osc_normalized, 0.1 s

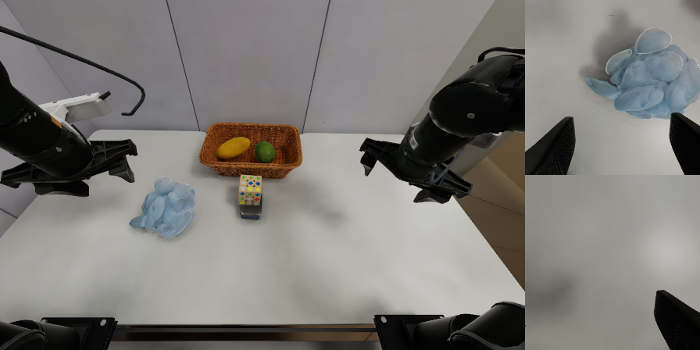R 250 -283 177, 26 -22 -94, -66 -75 0, 91. L 232 262 195, 26 4 -97, 36 -93 6, 71. Camera 0 -10 483, 66 -3 -75, -1 -100 2

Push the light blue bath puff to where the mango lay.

[0.000, 0.000, 0.000, 0.000, 0.000, 0.000, -0.83, 0.000, 0.000, 0.000, 0.000, 0.000, 0.000, -0.41]
